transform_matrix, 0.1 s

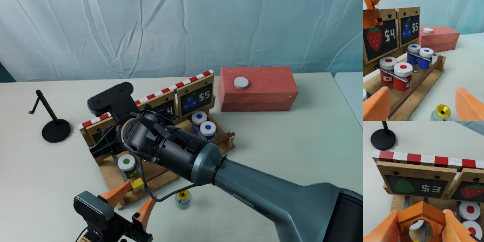R 329 65 256, 57 34 -74, 52 -85 1, 43. L 213 36 182, 80 -57 -16, -56 -82 12, 65. Camera -13 -46 746, 59 -3 -80, -5 -100 0
right matrix: 0.630 0.522 0.575 0.329 0.396 -0.853 0.340 0.065 0.668 0.013 -0.744 0.256; gripper: 0.043
left matrix: 0.198 -0.561 0.804 0.213 0.007 -0.819 -0.574 0.036 0.980 0.119 -0.158 0.182; gripper: 0.065

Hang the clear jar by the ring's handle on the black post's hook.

right matrix: 0.632 0.521 0.573 0.329 0.395 -0.853 0.340 0.065 0.666 0.012 -0.745 0.256; gripper: 0.000
left matrix: 0.232 -0.542 0.808 0.215 -0.060 -0.837 -0.545 0.010 0.971 0.078 -0.227 0.147; gripper: 0.066
